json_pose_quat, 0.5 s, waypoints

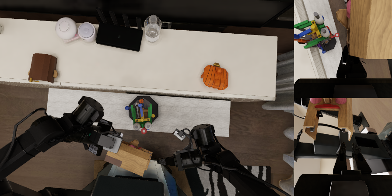R 201 -93 234, -27 96 -9, -13 -13 -98, 13. L 264 64 247, -25 -58 -78, -96 26 11, 4. Camera 384 -34 870, 5 1 -100, 8 -100 -1
{"right": {"position": [0.201, -0.093, 0.234], "rotation": [0.657, -0.738, -0.039, 0.146], "gripper": 0.013}, "left": {"position": [0.264, 0.064, 0.247], "rotation": [0.294, 0.588, -0.737, 0.159], "gripper": 0.004}}

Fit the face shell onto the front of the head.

{"right": {"position": [0.206, -0.101, 0.233], "rotation": [0.655, -0.740, -0.034, 0.147], "gripper": 0.012}, "left": {"position": [0.264, 0.064, 0.250], "rotation": [0.296, 0.585, -0.738, 0.162], "gripper": 0.000}}
